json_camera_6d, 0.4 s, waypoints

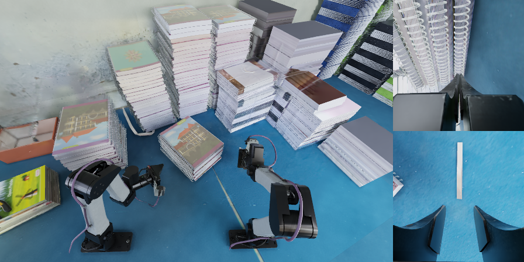R 267 169 912, 5 -14 99, 100 6 -5, 47. L -189 194 897, 77 -25 59, -19 79 58, 0. Camera 866, 1 -65 -76
{"right": {"position": [0.267, 0.169, 0.912], "rotation": [0.053, -0.989, -0.140, 0.997, 0.060, -0.047], "gripper": 0.047}, "left": {"position": [-0.189, 0.194, 0.897], "rotation": [0.612, 0.556, -0.562, -0.190, 0.794, 0.577], "gripper": 0.000}}

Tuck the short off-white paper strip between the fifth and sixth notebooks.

{"right": {"position": [0.267, 0.166, 0.913], "rotation": [0.061, -0.987, -0.148, 0.996, 0.069, -0.052], "gripper": 0.046}, "left": {"position": [-0.185, 0.181, 0.893], "rotation": [0.584, 0.618, -0.526, -0.193, 0.736, 0.649], "gripper": 0.000}}
